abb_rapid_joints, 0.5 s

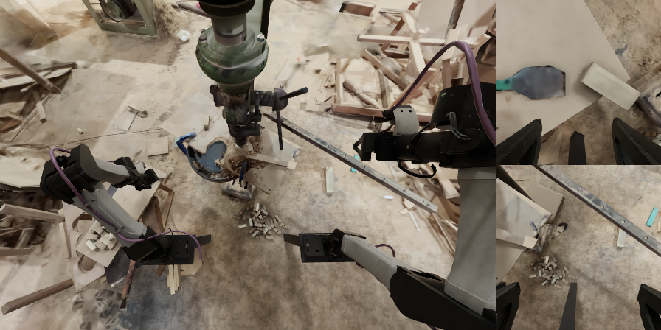R joints -13 74 90 -80 -6 -11, 271 -352 300, 45 1 -89, -1 -100 -1, 90. L joints 34 139 56 8 2 1, 309 512 -162, 23 11 -97, 54 -84 3, 53. Camera 64 3 720, 35 -1 -94, -1 -100 1
T_ROB_R: MoveAbsJ [-12.9,74.4,90.1,-79.6,-6.3,-10.7], vmax, fine, tool0;
T_ROB_R: g_MoveTo 89.6;
T_ROB_L: MoveAbsJ [34.1,139.3,56.0,7.8,2.1,0.9], vmax, fine, tool0;
T_ROB_L: g_MoveTo 53.3;

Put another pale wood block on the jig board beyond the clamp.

T_ROB_L: MoveAbsJ [22.4,140.6,62.3,1.1,-15.2,-49.7], vmax, fine, tool0;
T_ROB_L: g_MoveTo 54.0;
